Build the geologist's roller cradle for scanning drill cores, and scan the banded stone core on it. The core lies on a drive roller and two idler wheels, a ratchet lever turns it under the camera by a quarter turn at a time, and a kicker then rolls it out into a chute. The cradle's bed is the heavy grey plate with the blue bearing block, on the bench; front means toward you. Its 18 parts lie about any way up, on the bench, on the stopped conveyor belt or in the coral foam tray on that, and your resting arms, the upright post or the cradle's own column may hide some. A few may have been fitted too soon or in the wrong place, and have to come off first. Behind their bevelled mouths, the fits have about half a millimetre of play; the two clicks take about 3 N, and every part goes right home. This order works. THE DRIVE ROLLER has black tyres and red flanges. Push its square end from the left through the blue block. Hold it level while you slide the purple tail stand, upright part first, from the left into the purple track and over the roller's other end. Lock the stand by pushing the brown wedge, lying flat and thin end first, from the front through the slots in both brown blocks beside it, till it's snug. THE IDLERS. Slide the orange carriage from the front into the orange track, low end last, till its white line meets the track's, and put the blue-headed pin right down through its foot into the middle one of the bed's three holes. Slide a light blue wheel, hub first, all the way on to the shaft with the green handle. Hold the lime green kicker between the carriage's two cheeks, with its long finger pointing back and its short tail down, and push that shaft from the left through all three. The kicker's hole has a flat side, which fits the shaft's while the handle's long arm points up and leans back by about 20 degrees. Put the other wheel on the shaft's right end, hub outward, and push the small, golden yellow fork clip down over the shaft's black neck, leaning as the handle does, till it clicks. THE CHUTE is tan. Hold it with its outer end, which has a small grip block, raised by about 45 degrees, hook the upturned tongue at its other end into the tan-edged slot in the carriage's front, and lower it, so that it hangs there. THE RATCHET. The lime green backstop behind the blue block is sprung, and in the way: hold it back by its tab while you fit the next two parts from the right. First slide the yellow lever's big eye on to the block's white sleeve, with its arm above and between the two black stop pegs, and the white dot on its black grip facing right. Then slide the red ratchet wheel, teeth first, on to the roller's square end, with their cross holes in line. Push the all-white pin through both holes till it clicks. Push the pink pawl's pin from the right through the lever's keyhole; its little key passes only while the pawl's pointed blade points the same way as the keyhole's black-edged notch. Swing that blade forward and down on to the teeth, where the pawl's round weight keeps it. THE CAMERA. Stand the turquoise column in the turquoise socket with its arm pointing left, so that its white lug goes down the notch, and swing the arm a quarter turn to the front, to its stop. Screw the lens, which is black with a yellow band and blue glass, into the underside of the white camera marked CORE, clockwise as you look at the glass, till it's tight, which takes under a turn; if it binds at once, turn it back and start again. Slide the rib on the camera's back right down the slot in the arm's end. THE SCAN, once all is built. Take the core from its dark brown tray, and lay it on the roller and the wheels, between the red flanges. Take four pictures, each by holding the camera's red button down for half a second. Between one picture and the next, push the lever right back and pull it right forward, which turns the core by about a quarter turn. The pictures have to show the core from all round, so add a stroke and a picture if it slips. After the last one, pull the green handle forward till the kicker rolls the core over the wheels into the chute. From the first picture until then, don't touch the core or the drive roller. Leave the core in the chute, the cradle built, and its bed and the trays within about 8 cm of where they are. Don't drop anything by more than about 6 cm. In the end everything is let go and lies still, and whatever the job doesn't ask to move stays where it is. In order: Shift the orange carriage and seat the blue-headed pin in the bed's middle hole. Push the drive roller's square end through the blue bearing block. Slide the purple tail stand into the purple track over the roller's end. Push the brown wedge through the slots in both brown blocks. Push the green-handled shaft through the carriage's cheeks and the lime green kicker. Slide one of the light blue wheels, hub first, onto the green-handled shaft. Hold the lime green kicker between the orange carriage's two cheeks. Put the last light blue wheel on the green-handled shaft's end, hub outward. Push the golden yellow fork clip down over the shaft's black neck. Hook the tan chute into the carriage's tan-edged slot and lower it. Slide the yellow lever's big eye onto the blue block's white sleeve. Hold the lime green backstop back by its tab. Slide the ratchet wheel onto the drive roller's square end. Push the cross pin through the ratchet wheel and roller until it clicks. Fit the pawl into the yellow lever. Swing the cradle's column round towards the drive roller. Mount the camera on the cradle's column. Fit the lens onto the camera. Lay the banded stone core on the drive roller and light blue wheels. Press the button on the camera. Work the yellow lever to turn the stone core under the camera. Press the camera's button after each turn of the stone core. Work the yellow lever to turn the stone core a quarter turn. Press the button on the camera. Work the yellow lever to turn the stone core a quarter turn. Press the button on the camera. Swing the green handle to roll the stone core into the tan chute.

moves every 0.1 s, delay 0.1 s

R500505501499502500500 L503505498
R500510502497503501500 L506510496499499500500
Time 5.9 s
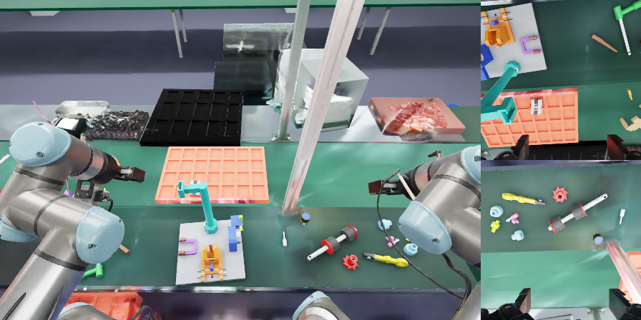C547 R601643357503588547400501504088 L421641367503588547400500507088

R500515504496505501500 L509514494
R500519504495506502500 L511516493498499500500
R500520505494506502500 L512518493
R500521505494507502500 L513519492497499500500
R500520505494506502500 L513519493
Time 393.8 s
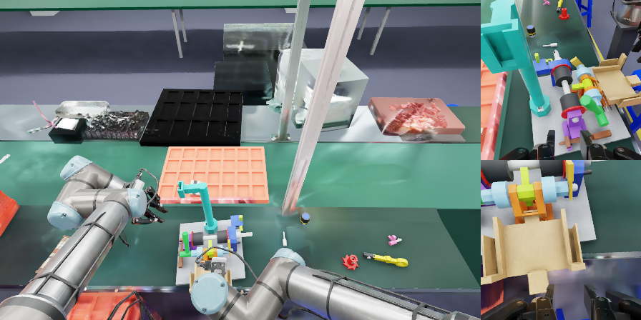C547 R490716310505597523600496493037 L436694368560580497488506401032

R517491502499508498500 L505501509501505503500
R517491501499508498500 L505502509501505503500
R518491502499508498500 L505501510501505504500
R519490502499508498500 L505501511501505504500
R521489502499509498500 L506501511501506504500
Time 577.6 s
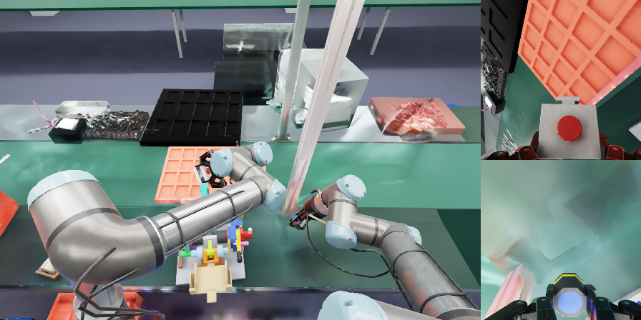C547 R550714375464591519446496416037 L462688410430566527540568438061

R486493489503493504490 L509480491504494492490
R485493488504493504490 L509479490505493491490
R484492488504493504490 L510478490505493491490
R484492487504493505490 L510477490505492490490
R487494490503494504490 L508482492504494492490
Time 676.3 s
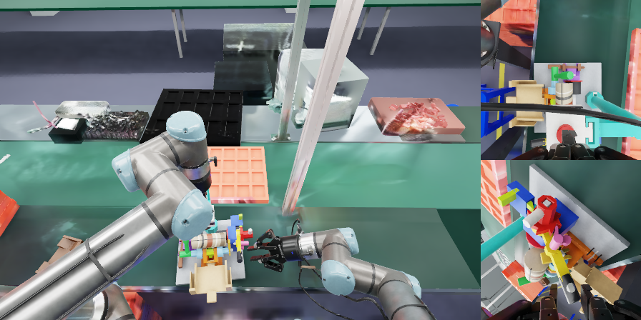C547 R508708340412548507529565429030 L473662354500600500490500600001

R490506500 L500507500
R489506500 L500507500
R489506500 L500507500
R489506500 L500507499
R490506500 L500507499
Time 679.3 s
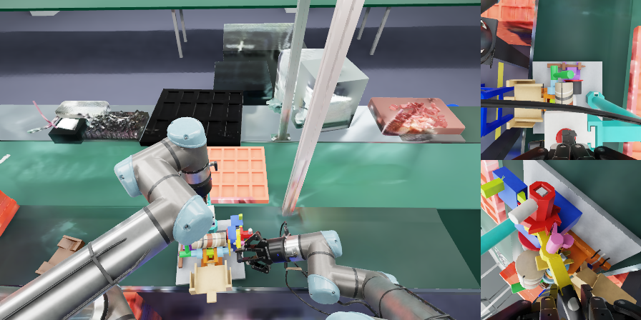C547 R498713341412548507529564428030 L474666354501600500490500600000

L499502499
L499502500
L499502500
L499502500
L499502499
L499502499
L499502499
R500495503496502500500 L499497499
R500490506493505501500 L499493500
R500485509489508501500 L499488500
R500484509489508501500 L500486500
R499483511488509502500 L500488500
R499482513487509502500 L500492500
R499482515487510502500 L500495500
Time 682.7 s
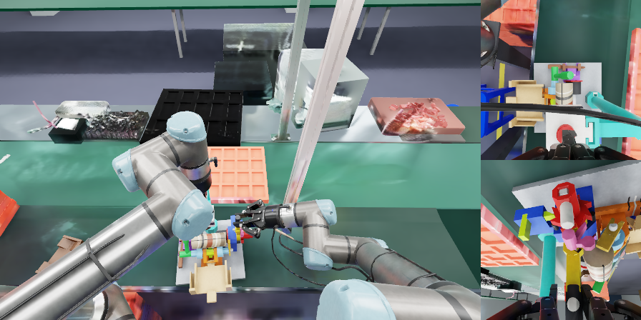C547 R496699368413547518479498402030 L474662354500600500490500600001

R498504523486510504500
R498505523486510504500
R499507522486510504500
R499508522486510504500
R499508521486510504500
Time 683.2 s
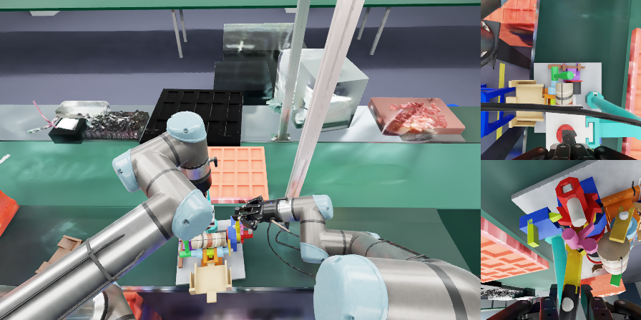C547 R495700375414546520469483407030 L474662354500600500490500600001

R499510521486510504500
R498511520486510505500
R498512520486511505500
R498512519487510505500
R499514518486510505500
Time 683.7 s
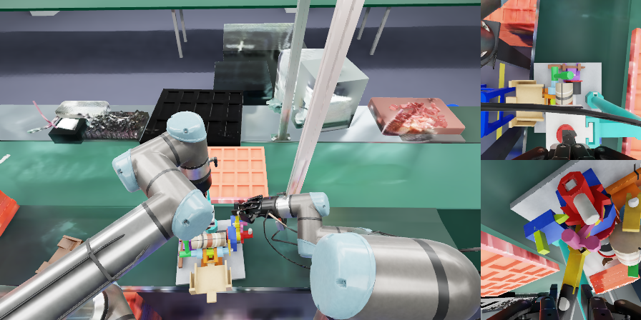C547 R494704381414546522460468414030 L474662354500600500490500600001

R499515517486510505500
R499516517486510505500
R499516516486510505500
R499508508494505502500
R500499500501500500500
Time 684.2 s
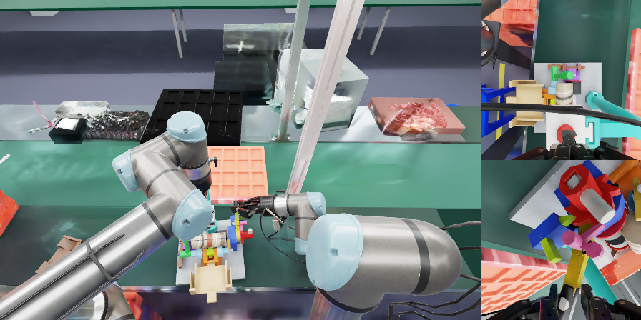C547 R494708386414546524454455423030 L474662354500600500490500600001

R500491492507495497500
R500487489510493496500
R501485485512491496500
R501485483513490496500
R502485481514490496500
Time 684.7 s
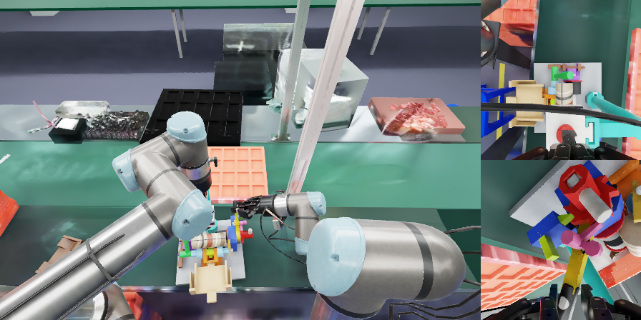C547 R494705383414546523458463417030 L474662354500600500490500600001

R502486482514490496500
R502487480514490496500
R502488480514490496500
R501489478515490496500
R501490479514490496500
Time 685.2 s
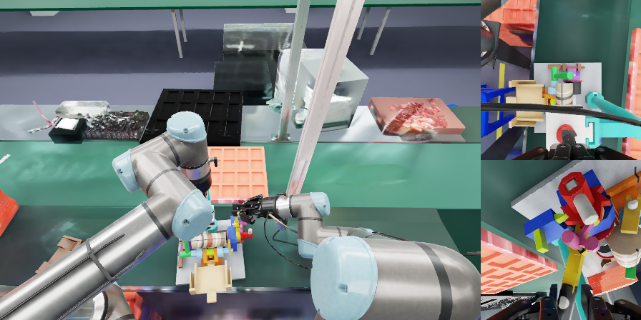C547 R495701377414546521466478409030 L474662354500600500490500600001

R501491478514490496500
R501492477514490496500
R501493476515489496500
R501494476514490496500
R500496476514490497500
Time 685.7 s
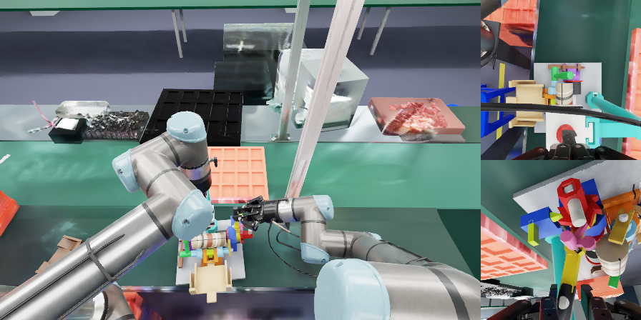C547 R496699371414547519476494403030 L474662354500600500490500600001

R500497475514490497500
R501499475515489497500
R500499475514490497500
R501501476514490497500
R501503475514489497500
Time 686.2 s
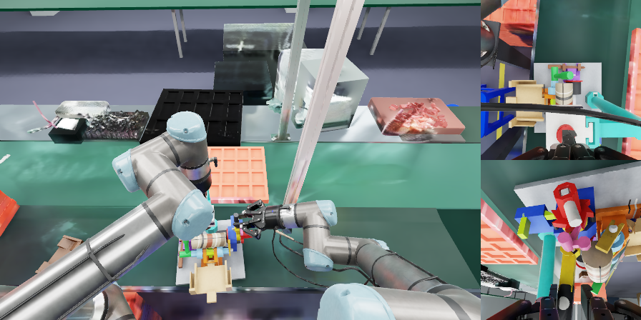C547 R496698363413547516487510401030 L474662354500600500490500600001

R502504476515489497500
R501504477514490497500
R501506477514490497500
R501507478514490497500
R501508477515489497500
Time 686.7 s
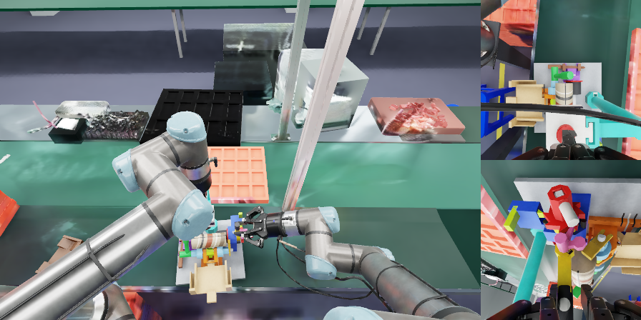C547 R497700357413547514497524403030 L474662354500600500490500600001

R502508479514490497500
R502510479514490497500
R502512480514490497500
R502513480515489497500
R501513481514490498500
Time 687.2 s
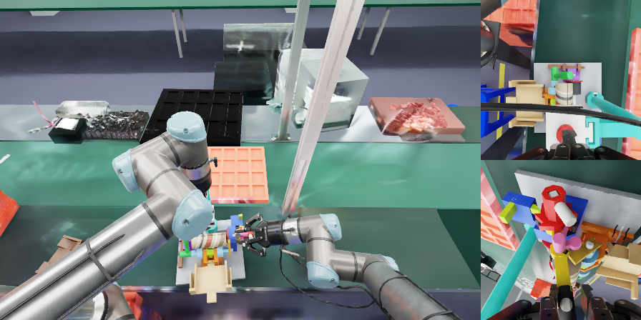C547 R497703351413548511509538408030 L474662354500600500490500600001

R501514482514490498500
R501514483514490498500
R501514485513491498500
R501514486513491498500
R501513488511492498500
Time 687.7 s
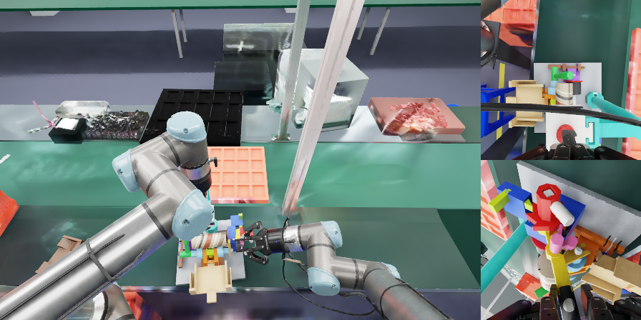C547 R498707345413548509520552417030 L474662354500600500490500600001

R501513489510493499500 L500501500
R501512491509494499500 L500502500
R501512492508494499500 L500502500
R501511493508495499500 L500503500
R501510494507495499500 L499503499
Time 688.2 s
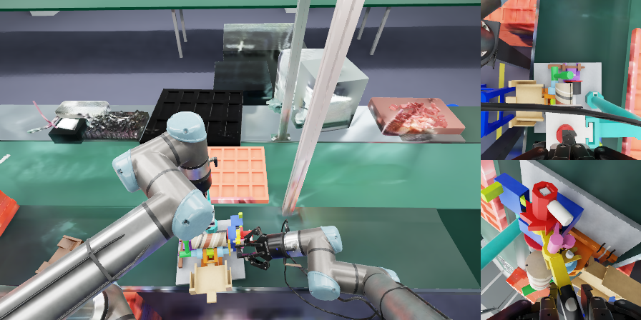C547 R498710343412548508525558423030 L474662354500600500490500600001

R501509495506495499500 L499503499
R501508496506496499500 L499502499
R501507496505496500500 L500502500
R500507496505497500500
R500506496504497500500 L500502500
